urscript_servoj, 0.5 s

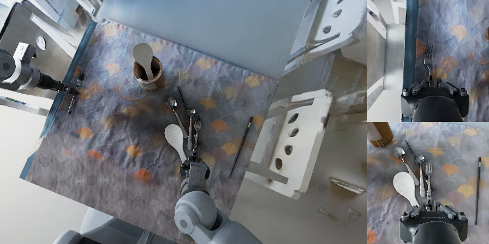R joints 5 35 -77 119 116 -19 55, 417 -159 54, 41 10 -90, 24 -97 0, 20. L joints -36 -37 125 -78 -137 35 6, 480 347 15, 10 -30 -95, 5 -95 31, 16. Camera 419 -117 893, 12 5 -99, 36 -93 0
servoj([0.0904, 0.6170, -1.3510, 2.0840, 2.0163, -0.3316, 0.9518]) # right
rq_move(206) # right
servoj([-0.6328, -0.6544, 2.1895, -1.3689, -2.3836, 0.6189, 0.1004]) # left
rq_move(214) # left

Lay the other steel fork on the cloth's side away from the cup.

rq_move(204) # right
servoj([-0.7612, -0.6860, 2.3062, -1.4089, -2.4276, 0.6360, 0.1174]) # left
rq_move(209) # left
